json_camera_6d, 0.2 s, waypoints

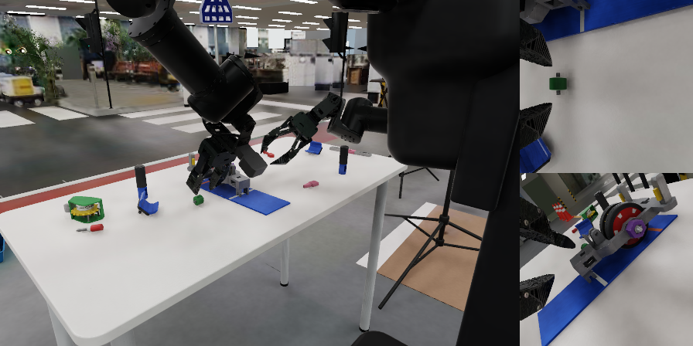R 21 -45 995, -75 63 -20, 65 76 -3, 40. L -152 45 921, -38 70 61, -67 24 -70, 48. Camera 403, 0 -94 -34
{"right": {"position": [0.021, -0.045, 0.995], "rotation": [-0.137, 0.155, 0.978, 0.652, 0.758, -0.029], "gripper": 0.040}, "left": {"position": [-0.152, 0.045, 0.921], "rotation": [0.635, 0.673, -0.381, -0.674, 0.240, -0.699], "gripper": 0.048}}

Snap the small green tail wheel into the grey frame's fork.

{"right": {"position": [0.021, -0.045, 0.995], "rotation": [-0.137, 0.154, 0.978, 0.652, 0.758, -0.028], "gripper": 0.040}, "left": {"position": [-0.151, 0.044, 0.922], "rotation": [0.634, 0.674, -0.379, -0.674, 0.242, -0.698], "gripper": 0.047}}
